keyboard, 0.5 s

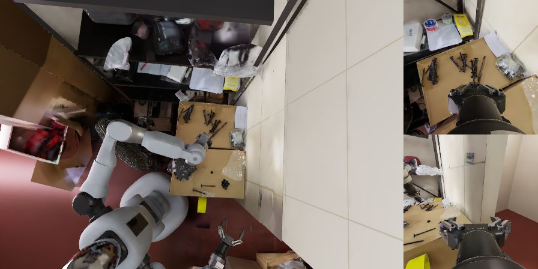R 184 1236 -327, 52 29 81, 84 0 -54, 102. L 37 1316 148, 23 89 39, 86 0 -50, 3. Camera 1415, 0 99 12, 100 0 0

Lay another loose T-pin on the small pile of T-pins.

L> a5 f7 w56 q13 x3
